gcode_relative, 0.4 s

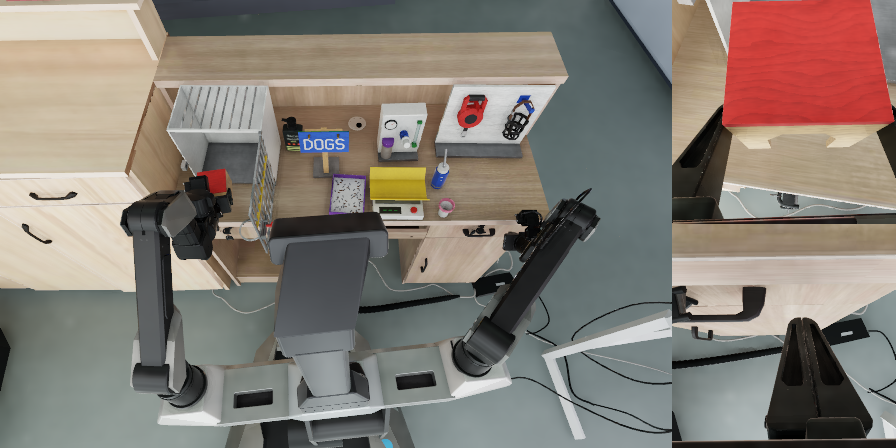R 336 -585 -41, 71 -7 -70, -9 -100 0, 0. L 484 288 107, 90 7 -44, 8 -100 0, 80. Camera -109 -16 997, 46 -3 -89, -10 -100 -2

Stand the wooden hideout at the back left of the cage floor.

T2 G91 G1 X0.0 Y4.1 Z-12.3 A-0.3 B-0.3 C-1.7 S39.1
